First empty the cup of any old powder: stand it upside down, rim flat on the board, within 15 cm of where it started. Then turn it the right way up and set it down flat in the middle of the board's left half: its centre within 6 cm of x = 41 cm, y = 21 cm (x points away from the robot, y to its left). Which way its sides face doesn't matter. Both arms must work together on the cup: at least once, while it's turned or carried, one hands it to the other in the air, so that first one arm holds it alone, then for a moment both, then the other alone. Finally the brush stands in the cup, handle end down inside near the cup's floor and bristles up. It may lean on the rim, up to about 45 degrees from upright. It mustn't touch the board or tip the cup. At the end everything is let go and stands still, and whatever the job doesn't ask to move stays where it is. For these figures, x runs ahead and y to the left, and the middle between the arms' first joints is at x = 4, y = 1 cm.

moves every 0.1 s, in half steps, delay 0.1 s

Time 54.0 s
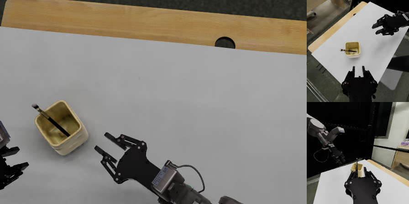C574 R480724298419500559559499581023e593685224 L439735291551579534556500417028e364627226

done
